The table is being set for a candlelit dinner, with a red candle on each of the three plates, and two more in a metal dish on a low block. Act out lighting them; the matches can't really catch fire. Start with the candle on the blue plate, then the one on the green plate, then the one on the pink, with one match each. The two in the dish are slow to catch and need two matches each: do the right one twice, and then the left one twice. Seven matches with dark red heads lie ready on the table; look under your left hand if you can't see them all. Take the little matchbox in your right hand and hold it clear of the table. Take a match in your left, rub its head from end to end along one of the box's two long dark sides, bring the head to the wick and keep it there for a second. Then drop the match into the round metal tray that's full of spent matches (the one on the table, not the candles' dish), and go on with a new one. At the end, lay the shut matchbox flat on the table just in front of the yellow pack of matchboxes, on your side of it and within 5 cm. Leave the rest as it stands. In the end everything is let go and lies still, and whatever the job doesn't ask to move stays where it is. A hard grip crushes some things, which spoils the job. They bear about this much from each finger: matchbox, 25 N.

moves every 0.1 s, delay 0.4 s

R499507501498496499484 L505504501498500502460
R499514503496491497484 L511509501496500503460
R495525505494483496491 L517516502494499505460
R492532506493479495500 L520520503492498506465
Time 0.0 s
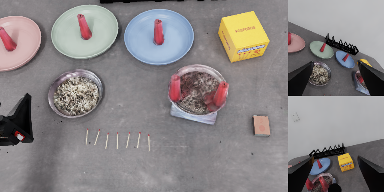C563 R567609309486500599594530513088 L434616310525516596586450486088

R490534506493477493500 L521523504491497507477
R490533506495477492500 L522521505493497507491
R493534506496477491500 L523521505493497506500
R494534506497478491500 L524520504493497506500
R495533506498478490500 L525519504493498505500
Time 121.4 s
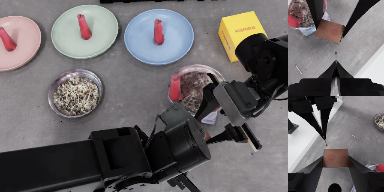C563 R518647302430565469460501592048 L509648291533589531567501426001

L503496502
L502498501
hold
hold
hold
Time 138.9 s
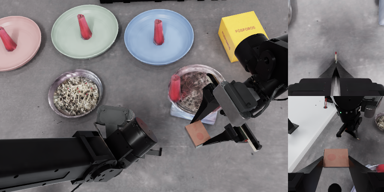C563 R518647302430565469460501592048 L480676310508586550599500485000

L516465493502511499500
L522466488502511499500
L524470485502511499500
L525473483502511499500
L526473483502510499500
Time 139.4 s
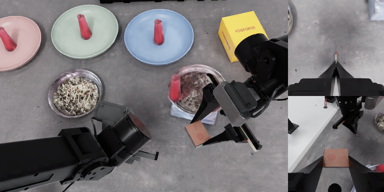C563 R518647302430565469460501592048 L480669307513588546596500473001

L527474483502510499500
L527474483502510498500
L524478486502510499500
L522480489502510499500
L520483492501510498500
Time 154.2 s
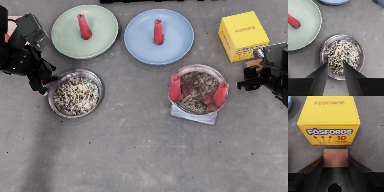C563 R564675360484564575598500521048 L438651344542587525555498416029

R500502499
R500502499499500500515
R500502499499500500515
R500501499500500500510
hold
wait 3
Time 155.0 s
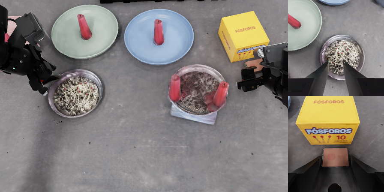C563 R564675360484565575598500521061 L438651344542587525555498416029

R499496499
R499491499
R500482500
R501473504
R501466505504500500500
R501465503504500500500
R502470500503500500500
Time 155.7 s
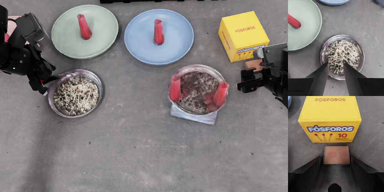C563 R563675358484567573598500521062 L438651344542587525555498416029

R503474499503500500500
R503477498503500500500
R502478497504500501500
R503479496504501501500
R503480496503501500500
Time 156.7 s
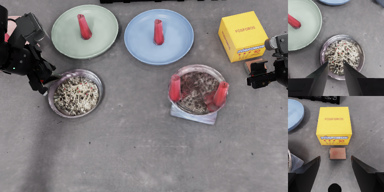C563 R564658352484567572598500522062 L438651344542587525555498416029

R501490506504500501500
R501490506504500501500
R501490506504500500500
R501491506504500500500
R501493505503500500500
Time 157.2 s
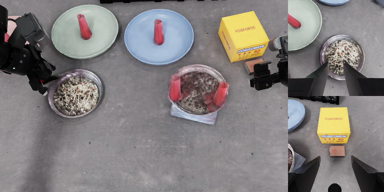C563 R565656350484568572598500522062 L438651344542587525555498416029

R501496503
R500497502
hold
hold
hold
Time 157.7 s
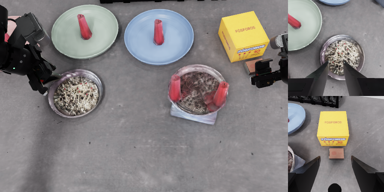C563 R565654351484565574598500522062 L438651344542587526555498416029

hold
hold
hold
hold
hold
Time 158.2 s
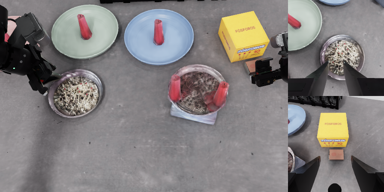C563 R565654351484565574598499522062 L438651344542587526555498416029

hold
hold
hold
hold
hold
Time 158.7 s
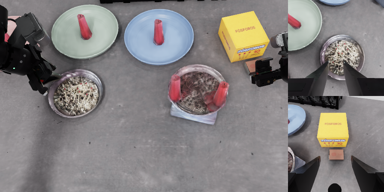C563 R565654351484565574598499522062 L438651344542587526555498416029

hold
hold
hold
hold
hold
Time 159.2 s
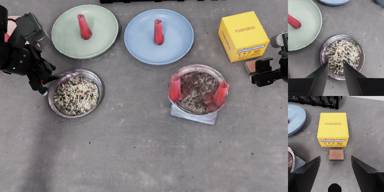C563 R565654351484565574598499522062 L438651344542587526555498416029

done
